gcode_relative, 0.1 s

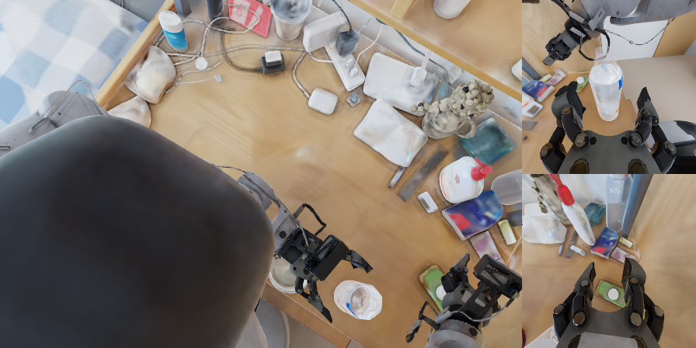R 367 -403 132, 86 0 -52, -1 -100 0, 49. L 200 -234 143, -13 -99 -9, -99 13 0, 97. Camera 163 -72 1056, 14 9 -99, 54 -84 0

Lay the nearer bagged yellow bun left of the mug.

T1 G91 G1 X0.0 Y0.0 Z0.0 A0.0 B0.0 C0.0 S49.7
T2 G91 G1 X1.5 Y14.0 Z1.5 A0.2 B0.1 C0.2 S98.1
